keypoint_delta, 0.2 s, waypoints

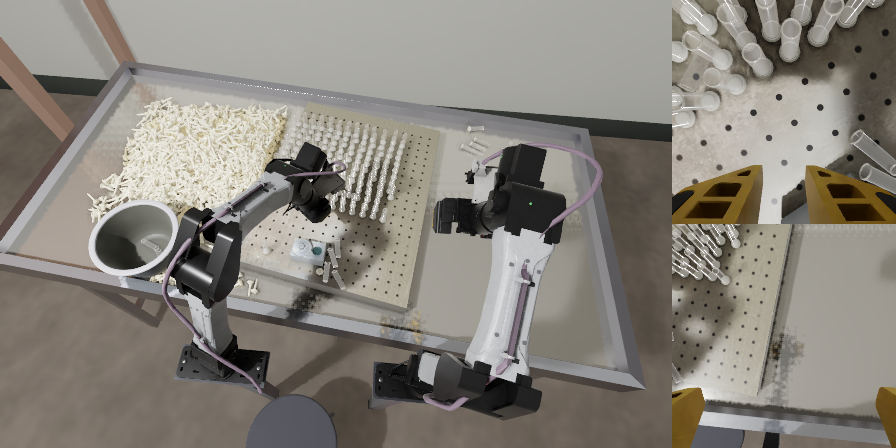R 278 607 353, 4 89 44, 100 -1 -8, 94. L -28 810 502, 26 93 26, 68 1 -73, 21. Camera 958, 2 87 49, 100 -2 0

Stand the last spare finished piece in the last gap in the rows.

R500500500500500500500500500 L467483478503496515494492520
